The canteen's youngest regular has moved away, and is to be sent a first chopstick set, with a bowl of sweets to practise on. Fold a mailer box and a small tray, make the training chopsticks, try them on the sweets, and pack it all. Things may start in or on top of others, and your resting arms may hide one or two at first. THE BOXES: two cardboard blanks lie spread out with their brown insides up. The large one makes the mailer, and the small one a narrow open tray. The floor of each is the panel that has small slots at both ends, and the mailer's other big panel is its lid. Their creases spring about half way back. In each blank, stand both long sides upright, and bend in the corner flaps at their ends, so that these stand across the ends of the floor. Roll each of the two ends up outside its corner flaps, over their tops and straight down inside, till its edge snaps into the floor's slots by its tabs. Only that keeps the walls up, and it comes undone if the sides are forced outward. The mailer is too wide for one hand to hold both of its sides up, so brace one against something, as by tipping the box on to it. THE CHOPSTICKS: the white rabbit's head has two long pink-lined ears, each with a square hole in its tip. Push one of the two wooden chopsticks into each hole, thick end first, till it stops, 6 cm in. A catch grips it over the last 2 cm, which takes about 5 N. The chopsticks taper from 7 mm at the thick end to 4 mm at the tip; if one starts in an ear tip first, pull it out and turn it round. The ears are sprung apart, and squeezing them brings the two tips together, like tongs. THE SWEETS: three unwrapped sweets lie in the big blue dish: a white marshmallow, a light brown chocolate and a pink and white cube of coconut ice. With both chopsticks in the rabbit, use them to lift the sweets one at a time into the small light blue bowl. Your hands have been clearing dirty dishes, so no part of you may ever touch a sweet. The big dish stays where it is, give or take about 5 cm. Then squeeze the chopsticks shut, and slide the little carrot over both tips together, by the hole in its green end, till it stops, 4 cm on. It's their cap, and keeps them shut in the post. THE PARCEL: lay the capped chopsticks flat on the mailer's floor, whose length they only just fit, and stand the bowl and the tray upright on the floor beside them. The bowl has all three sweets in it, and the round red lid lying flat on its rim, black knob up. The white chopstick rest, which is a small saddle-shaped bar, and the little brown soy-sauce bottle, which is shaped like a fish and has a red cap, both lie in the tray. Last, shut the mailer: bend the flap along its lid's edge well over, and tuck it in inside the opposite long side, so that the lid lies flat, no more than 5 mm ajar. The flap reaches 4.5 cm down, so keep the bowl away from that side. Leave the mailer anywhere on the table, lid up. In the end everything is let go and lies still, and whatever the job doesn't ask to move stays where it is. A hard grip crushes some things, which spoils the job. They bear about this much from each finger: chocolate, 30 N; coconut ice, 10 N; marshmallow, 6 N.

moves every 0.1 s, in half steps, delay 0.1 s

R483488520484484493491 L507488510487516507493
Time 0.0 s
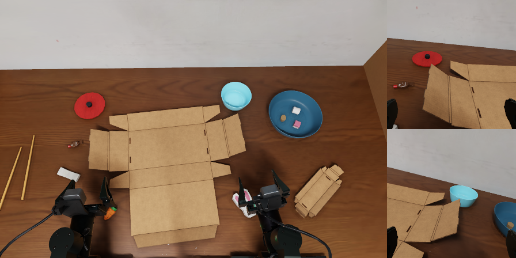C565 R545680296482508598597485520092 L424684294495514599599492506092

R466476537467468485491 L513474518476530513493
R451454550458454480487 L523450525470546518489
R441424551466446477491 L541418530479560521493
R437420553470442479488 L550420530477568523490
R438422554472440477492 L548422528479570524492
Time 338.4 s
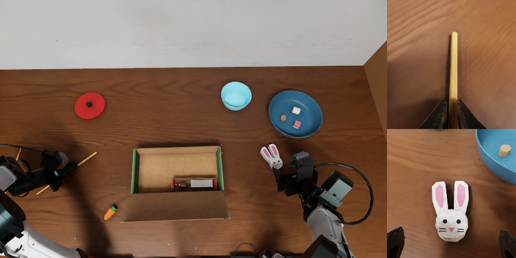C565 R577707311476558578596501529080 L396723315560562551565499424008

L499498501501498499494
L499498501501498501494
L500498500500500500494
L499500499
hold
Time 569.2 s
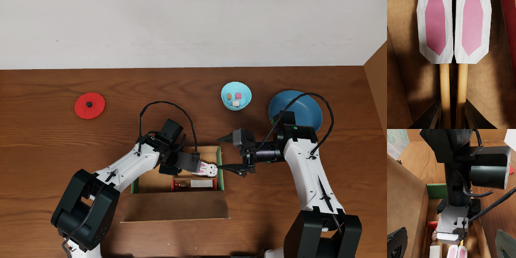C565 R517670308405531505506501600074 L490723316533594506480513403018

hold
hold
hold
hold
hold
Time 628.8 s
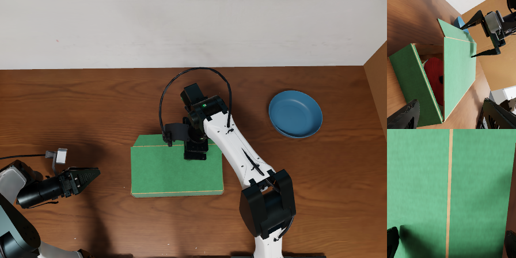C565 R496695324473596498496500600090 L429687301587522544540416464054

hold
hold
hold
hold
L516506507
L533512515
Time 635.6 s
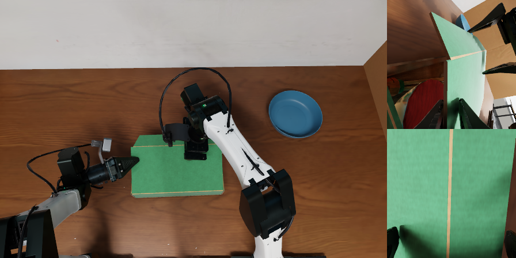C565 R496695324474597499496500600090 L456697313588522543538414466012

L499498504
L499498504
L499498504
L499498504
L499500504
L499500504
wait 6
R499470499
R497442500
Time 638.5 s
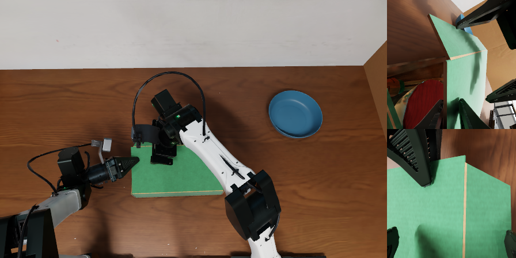C565 R468693319449586494496504600090 L456697313588522543539415465012

R490538479482500504500 L500494500
R494528477487502501500 L500494500
R497526469489502500500 L500494500
R498522465489502500500 L500494500
R501520462490502499500 L501494501
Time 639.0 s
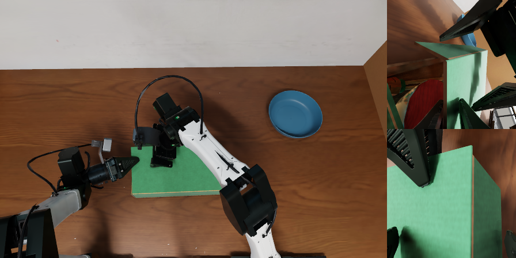C565 R467698318447584489496510599090 L456697313587523543539414466013

R501518462491500494500 L503492500
R503518460493500493500 L503492500
R503516458493500493500 L500492500
R503516455494500492500 L500492500
R501514456494498492500 L501492501
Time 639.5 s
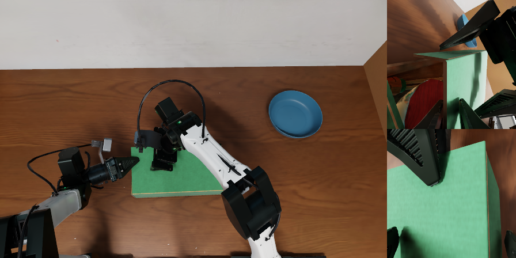C565 R467700315445583489497512599090 L456697313587523543539414467013

R501510462494498492500 L503492500
R501508467496498493500 L503492500
R500506472496500493500 L500492500
R500506472496498493500 L500492500
R500506472496498493500 L503492500
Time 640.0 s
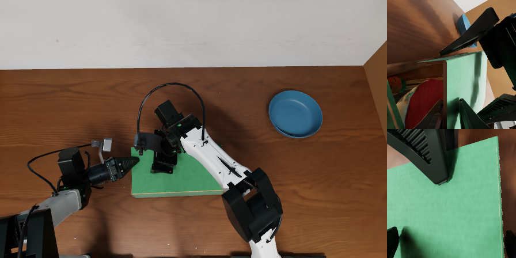C565 R467700314445583489498512599090 L456697313587523543539414467013

R498506473496498493500 L503492500506502500500
R498506473496498493500 L503492500
R498506473496498493500 L500492500
R498506473497498494500 L500492500
R498506473497498494500 L500492500
R500506472496498493500 L503492500
R501506470496498493500 L503492500
R500506472496498493500 L500492500
R500506472496498493500 L500492500
R498506473496498493500 L500492500
R498506473496498493500 L501492499
R498506473496498493500 L503492500
R498506473496498493500 L503492500
R498506473496498493500 L500492500
R498506473496498493500 L500492500
R498506473496498493500 L500492500
R498506473496498493500 L500492500
R498506473496498493500 L501492501
R498506473496498493500 L503492500
R498506473496498493500 L503492500
R500510475496498493500 L501496501500502500500
R500514475496498493500 L500502503494502500500
R500518475496498493500 L500504506492502500500
R499520476497498494500 L500506508492502500500
R500522477497498494500 L500506511492502500500
R500522477497498494500 L500506511490504499500
R500522480496498493500 L500504511493504499500
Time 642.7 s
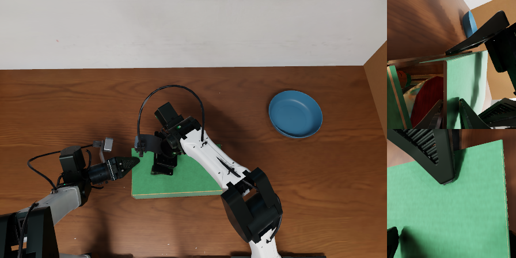C565 R467702313445583488498513599090 L455700313587528541539411477013

R500520483496498493500 L501504513494504500500
R500518486496498493500 L501502510494504500500
R499518487496498493500 L501504510493502499500
R499516490496498496500 L501506510493502499500
R497516494496498496500 L501508510490502499500
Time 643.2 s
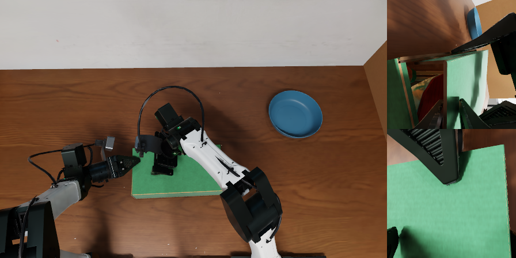C565 R468703313446583489498512599090 L456702314587530538539410483013

R497514497496498496500 L500508511490502499500
R497512500 L500508511490502499500
R496508501 L500502508
R494506500 L500500508
R496506499 L500500506
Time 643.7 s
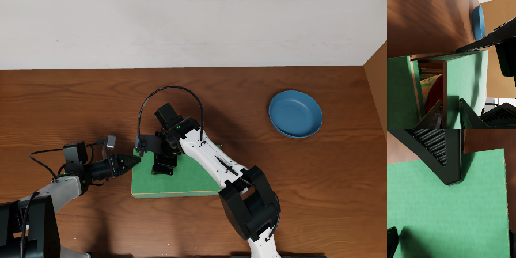C565 R468704314447584488498513599091 L456704315588533535539409489013

R496506499 L500500506
R496506499 L500498506
R496506499 L500498506
R496506499 L500500506
R496506499 L501498504
R497506497 L500498506
R499508496 L500500506
R499508496 L500498506
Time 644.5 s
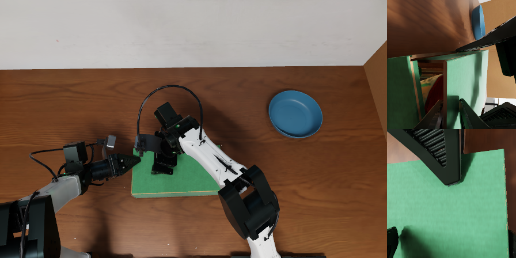C565 R468704314447584488498513599091 L455704315588533535539409489013

R499508496 L500498506
R499508496 L500500506
R497508494 L500498506
R499508496 L500498506
R499508496 L500498506
R499508496 L500498506
R499508496 L501498504
R499508493 L501498504
R499506493 L501498504
R500506494 L501498504
R499502501 L501498504
R499496510 L501498504
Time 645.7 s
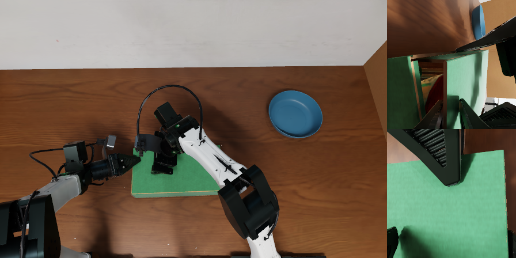C565 R467704314447584488498513599091 L455704315588533535539409489013

R499480518
R499466524
R497442528
R499418533507500504500
R509418534514500506485
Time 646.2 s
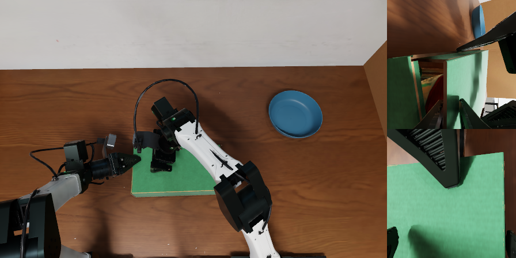C565 R467702315451586482498519598090 L456704316588533535539409489013

R518430532517500506485
R538456524518500501471
R548462520523500497477
R557464514524500496467
R561458510527498496478
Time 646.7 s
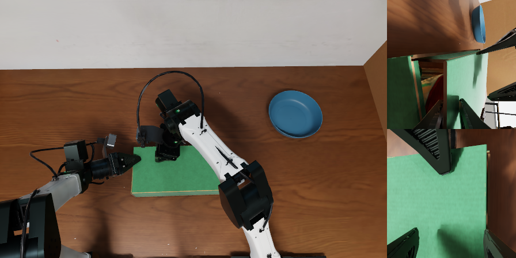C565 R472699318454587484497517599048 L456704316588533535539409489013

R564458513530498496468
R561456513528498497478
R545454511524500499490
R534462511523500500490
R525470508521500501490
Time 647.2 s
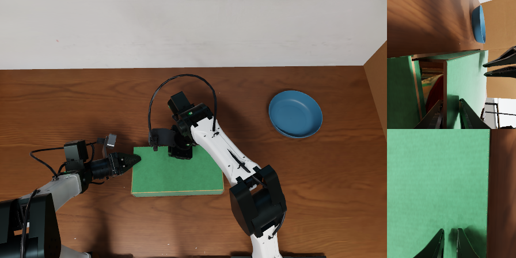C565 R482700318459591490497510599005 L456704316588533535539409489013

R525472506518500501500
R520470508517500503500
R517474508514502503500
R514480508514502503500
R514484508513502501500
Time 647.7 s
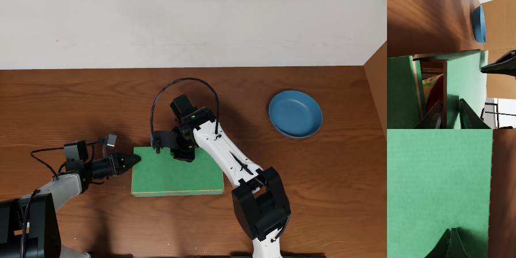C565 R483701318459591493495506600000 L456704316588533535539408490013

R516490507510504501500
R516490507510504501500
R516488507508504500500
R516488507508504500500
R516488507507504499500
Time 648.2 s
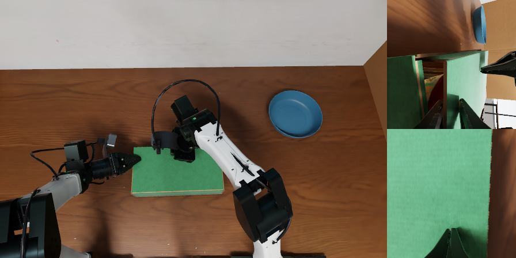C565 R483702318458591494495504600000 L456704316587534535539408491013

R516488507507504499500
R516488507507504499500
R516488507507504499500
R516488507507504499500
R516488507507504499500
R516488507507502499500
R513488507506502500500
R509488506
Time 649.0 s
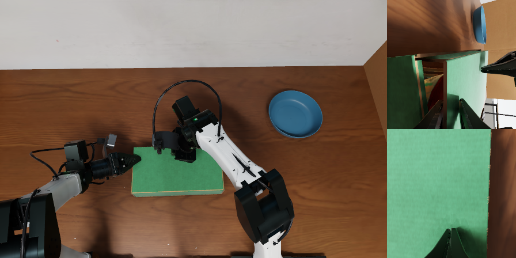C565 R484702319458591495496503600000 L456704316587534535539408491013

R506488503
R504488504
R504488504
R504488504
R504488504
R504488504
R504488504
R503490503
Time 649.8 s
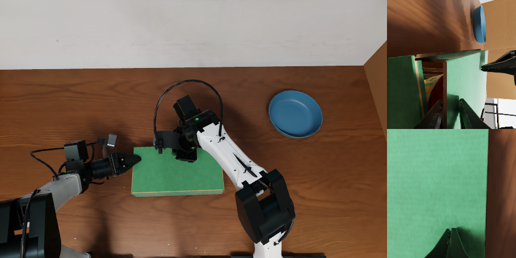C565 R485702319458591496496503600000 L456704316588533535539408490013

R503490503
R503490503
R503490503
R503490503
R503490503
R499492501
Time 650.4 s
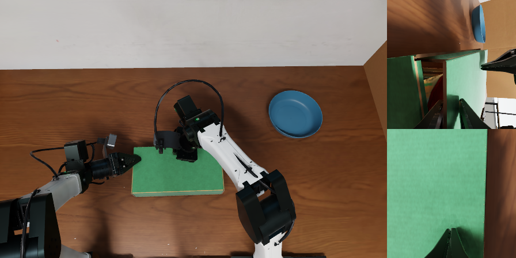C565 R485701319459591497497502600000 L456704316588533535539408489013

R497492500
R496492499
R496492499
R494492500 L499502499499498499514
R496492499 L499502499499498499509
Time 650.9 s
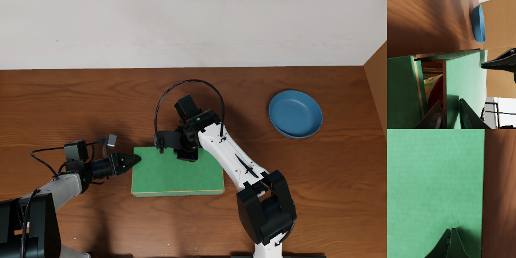C565 R486701319459591498497501600000 L456704316588533535539409488015

R493492499
R493492499 L500508497492496500500
R493492499 L500506497492496500500
R493492499 L499506499492496500500
R494492500 L499504501492496500500
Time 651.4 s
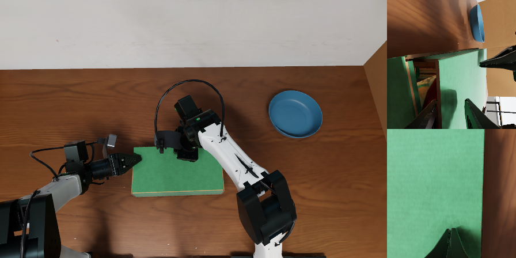C565 R486701320460591498497501600000 L456703315588532535539409485022

R493492499 L499506501492496500500
R494492500 L499506501492496500500
R494492500 L480498494493496499500
R494492500 L462492487493496499500
R494492500 L449482486
R493492499 L442472496508498503500
R494494500 L441466500518500504500
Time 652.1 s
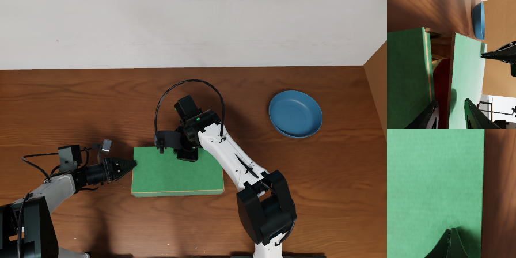C565 R486701320460591498497501600000 L451704310588534533537407496022

R494492500 L442462502523502506500
R494504500 L460470509524504504500
R494514500 L476480516521504504500
R496526496 L490490516513502501500
R499534493 L492494511
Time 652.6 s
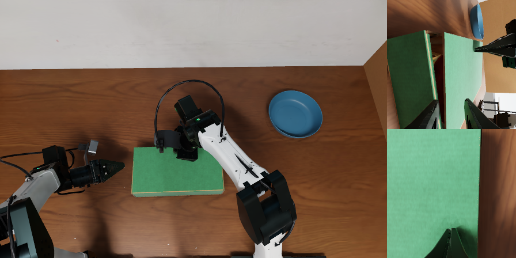C565 R486702320459591499497499600000 L444699309587533535540409487022

R499536493 L492496511
R499538493 L492496511497498494500
R500540492 L492496511496496496500
R499542490494500497500 L492496511496496496500
R500546489493500496500 L493496510494496494500
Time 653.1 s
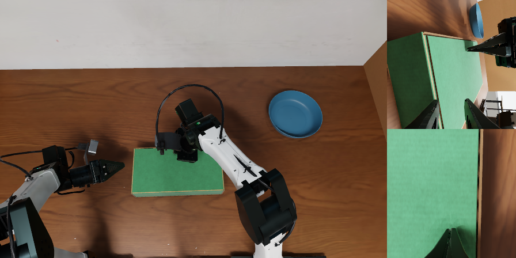C565 R485705321457590501497497600000 L444699309588533535540410485022

R501546487493500496500 L493496510494496494500
R504552487490500496500 L493496510494496494500
R506558486489500494500 L492496511494496494500
R504564484487500493500 L492496511494496494500
R506566483489500492500 L493498510493496496500
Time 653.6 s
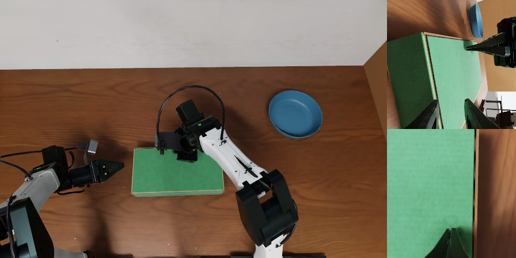C565 R485705322455589503497495600000 L444699309588533535540410484022

R507566482487500490500 L493498510493496496500
R510566482486500489500 L494500509493496496500
R510566482486500489500 L493500510494498497500
R510566482486500489500 L494498509494498497500
R510566482486500489500 L493498510494498497500
